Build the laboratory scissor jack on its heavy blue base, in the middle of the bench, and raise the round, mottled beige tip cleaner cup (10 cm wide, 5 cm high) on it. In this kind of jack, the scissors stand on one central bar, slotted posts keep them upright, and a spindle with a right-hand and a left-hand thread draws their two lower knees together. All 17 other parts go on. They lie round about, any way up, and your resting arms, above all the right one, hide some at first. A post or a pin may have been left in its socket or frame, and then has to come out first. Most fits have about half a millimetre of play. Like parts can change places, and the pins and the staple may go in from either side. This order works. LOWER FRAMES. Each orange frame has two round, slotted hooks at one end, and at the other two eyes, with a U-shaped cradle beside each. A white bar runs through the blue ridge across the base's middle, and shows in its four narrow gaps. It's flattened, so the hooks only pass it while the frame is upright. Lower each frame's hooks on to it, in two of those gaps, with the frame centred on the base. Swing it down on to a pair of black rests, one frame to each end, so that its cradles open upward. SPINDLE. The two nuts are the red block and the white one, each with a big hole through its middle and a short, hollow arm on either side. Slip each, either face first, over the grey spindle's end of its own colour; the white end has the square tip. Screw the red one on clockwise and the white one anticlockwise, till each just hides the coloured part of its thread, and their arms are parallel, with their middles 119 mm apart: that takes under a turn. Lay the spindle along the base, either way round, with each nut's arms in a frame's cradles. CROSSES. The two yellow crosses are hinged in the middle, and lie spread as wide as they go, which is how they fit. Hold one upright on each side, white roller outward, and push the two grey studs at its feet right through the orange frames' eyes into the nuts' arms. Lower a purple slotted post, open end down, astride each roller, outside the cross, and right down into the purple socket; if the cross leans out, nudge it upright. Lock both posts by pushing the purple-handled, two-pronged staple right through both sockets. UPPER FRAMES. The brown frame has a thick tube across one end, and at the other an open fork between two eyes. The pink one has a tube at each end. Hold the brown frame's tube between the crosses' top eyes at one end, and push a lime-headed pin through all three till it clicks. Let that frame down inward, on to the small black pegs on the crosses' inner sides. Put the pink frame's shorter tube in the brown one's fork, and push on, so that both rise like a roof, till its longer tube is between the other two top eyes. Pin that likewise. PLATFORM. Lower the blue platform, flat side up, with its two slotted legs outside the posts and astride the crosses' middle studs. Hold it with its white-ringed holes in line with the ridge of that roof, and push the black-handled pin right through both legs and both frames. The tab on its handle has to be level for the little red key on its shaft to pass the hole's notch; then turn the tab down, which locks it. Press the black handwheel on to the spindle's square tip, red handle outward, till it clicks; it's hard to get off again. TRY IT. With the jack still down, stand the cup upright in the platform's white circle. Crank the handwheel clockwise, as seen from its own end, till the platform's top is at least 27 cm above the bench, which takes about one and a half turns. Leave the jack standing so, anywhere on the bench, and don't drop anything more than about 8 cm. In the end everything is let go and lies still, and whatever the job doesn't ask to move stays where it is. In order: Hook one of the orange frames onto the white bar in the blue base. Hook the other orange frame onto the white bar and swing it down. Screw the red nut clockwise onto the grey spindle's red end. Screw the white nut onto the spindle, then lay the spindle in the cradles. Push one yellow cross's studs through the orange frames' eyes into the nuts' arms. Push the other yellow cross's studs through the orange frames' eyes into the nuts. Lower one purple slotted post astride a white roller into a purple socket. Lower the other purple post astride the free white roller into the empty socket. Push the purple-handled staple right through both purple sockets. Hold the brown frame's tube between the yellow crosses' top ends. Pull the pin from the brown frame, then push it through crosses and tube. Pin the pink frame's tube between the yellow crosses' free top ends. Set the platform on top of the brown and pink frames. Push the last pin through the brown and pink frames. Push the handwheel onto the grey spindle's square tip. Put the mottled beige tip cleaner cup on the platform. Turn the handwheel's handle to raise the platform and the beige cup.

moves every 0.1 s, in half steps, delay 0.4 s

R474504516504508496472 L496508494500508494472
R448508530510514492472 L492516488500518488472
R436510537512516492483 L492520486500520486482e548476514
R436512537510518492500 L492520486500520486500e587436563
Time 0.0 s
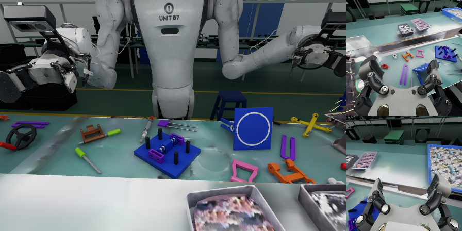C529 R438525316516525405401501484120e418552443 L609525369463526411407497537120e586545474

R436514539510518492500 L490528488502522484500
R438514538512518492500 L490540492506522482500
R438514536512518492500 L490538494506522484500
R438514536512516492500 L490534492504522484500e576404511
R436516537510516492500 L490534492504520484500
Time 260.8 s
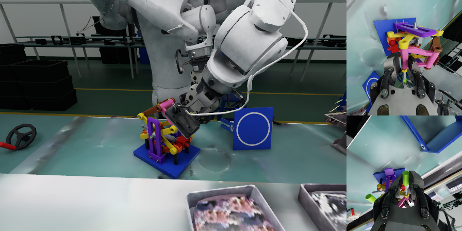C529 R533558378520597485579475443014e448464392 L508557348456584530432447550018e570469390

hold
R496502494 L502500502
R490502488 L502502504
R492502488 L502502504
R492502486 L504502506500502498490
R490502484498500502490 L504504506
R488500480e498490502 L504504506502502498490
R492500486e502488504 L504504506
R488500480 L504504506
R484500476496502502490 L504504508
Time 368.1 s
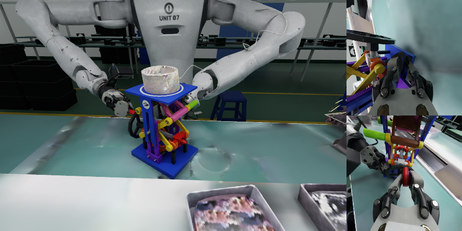C529 R466564372575526439444475421016e369491437 L488590378431561461522569569000e596505404

R492534488e508518484 L518526512506498492500
R494536492e510520484 L518528512504498492500
R500538500 L518528512506498492500
R502540504 L518526512506500494500
R506538510 L518526512506500494500
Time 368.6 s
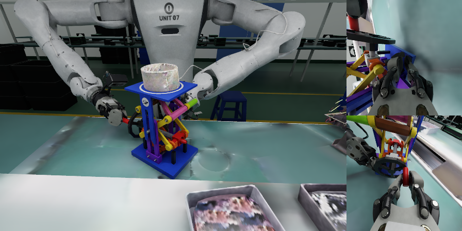C529 R462570367574525438444474422016e371493432 L488590378431561461522569569000e596505404

R510536516 L518528512506498492500
R514534520 L518528512506498492500
R516530524 L518526512506498492500
R520526530 L518526512506498494500
R522522532 L518526512506498494500
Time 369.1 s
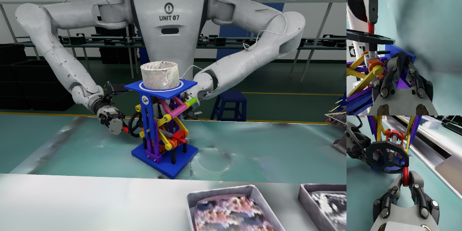C529 R463578367574525438443474422016e374497428 L488590378431561461522569569000e596505404

R524514534 L518528512506500492500
R526508534 L518528512506500492500
R526502536 L518526512506498494500
R528496538e498510508 L518526512506498494500
R528488538e496506512 L518528512506498494500
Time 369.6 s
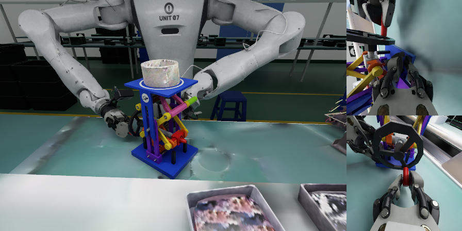C529 R466583372574525437443473422016e376502425 L488590378431561461522569569000e596505404

R522482532 L518528512506498494500
R520476526 L518526512506498494500
R518472524 L518526512506500492500
R514468520 L518528512506500492500
R512464514 L518526512506498494500
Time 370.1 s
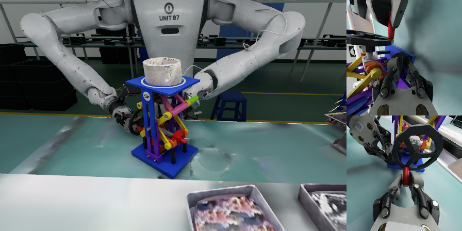C529 R472582380574526438444474422016e376503426 L488590378431561461522569569000e596505404

R508462508 L518526512506498494500
R504460504 L518528512506498494500
R500460498 L518528512506498494500
R496460494 L518526512506498494500
R492462488 L518526512506498492500
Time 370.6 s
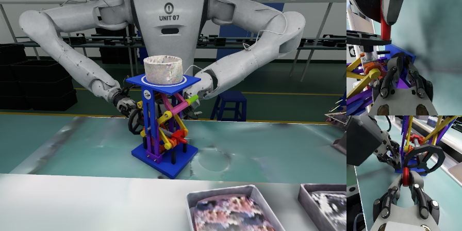C529 R475575385574526439444474421016e374500429 L488590378431561461523569569000e596505404

R490464484 L518528512506498492500
R486466478 L518528512506500494500
R484468474e486488538 L518526512506500494500
R480474470 L518526512504498492500
R478478466 L518528512504498492500
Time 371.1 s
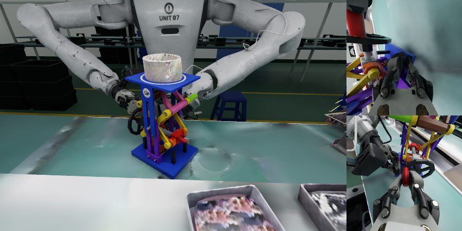C529 R475566384575526439444475421016e371495435 L488590378431561461522569569000e596505404

R476486464 L518526512506498494500
R476492462 L518526512506500494500
R482496472 L518528512506500494500
R486500476 L518528512506498492500
R488502480 L518526512506498492500
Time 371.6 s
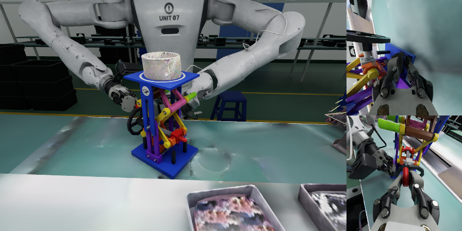C529 R471561379575526440445476420016e368493442 L488590378431561461522569569000e596505404

R490502482 L518526512506498492500
R492502486 L518528512506498494500
R496502492 L518528512506500494500
R496504490 L518526512506500494500
R494506488 L518526512506498492500
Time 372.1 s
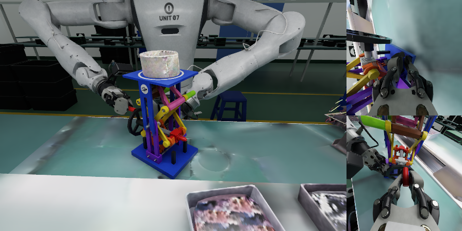C529 R467561373574526438444475421016e368492443 L488590378431561461522569569000e596505404

R494506488 L518528512506498492500
R498502494 L518528512506498492500
L518526512506498492500
L518526512506498492500
L518528512506500494500
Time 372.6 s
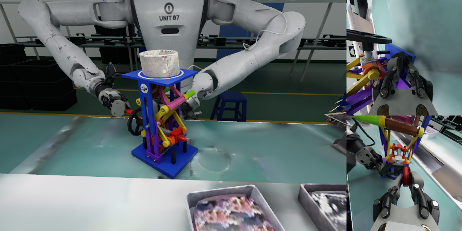C529 R465562371574526438444474422016e368492442 L488590378431561461522569569000e596505404

L518528512506500494500
L518526512504498492500
L518526512504498492500
L518526512506500494500
L518526512506500494500
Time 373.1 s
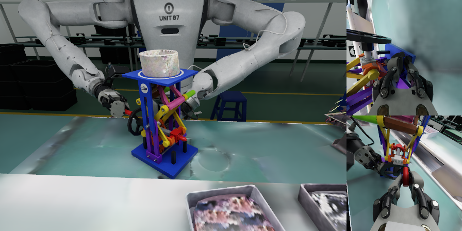C529 R465562371574526438444474422016e368492441 L488590378431561461522569569000e596505404

L518528512506498492500
L518528512506498492500
L518526512506498492500
L518526512506498494500
R502500500500500500519 L518526512506500494500
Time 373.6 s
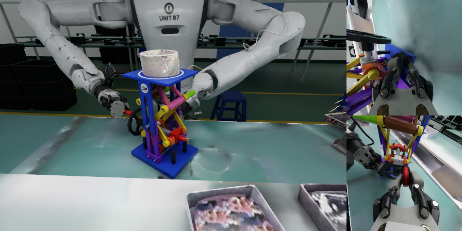C529 R465562371574526438444474422016e368492441 L488590378431561461522569569000e596505404

R502500500500500500519 L518528512506500492500
R500500500500500500515 L518528512506498492500
L518526512506498492500
L518526512506498494500
L518526512506498494500
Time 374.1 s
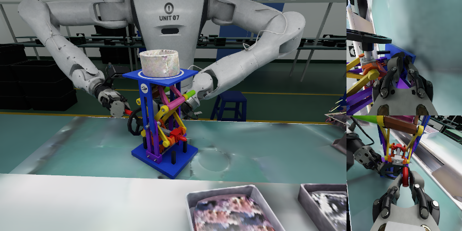C529 R465562371574526438444474421031e368492441 L488590378431561461522569569000e596505404

L518528512506498494500
R478500514 L518528512506498494500
R458498530 L518526512506498492500
R448486536 L524510514504498492500
R454474532 L526496516504498492500
R464476520 L522490514504500494500
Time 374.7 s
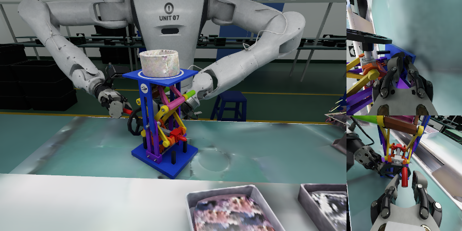C529 R464562372575526439444474421033e368492445 L488590378431561461522569569000e597504404

R460456520 L532468522
R452434528 L548448530
R466452512 L532464522
R486482500e504492520 L508486508e516496512
L498498504e504506506
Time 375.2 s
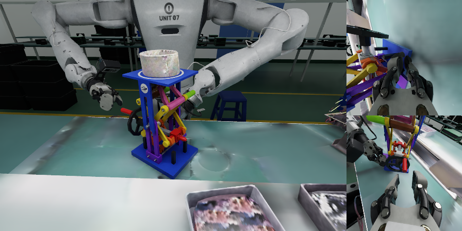C529 R453557381575527440445475420033e366491466 L494587381434565462525566571000e600502405

hold
hold
hold
hold
hold
